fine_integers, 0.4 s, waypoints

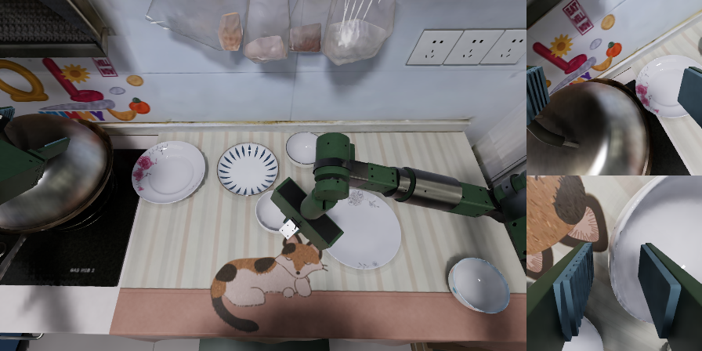R 410 -75 62, 14 12 -98, 70 69 19, 30. L 456 365 372, 79 -3 -61, -34 -85 -41, 86. Camera 183 -15 718, 49 2 -87, 2 -100 -1
41033,-7540,6242,11756,28077,2608,3036,45550,36522,37169,-25290,7491,-12566,8600

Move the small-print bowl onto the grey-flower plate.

41041,-7490,5861,11754,28088,2606,3031,45556,36519,37147,-25289,7493,-12556,8600
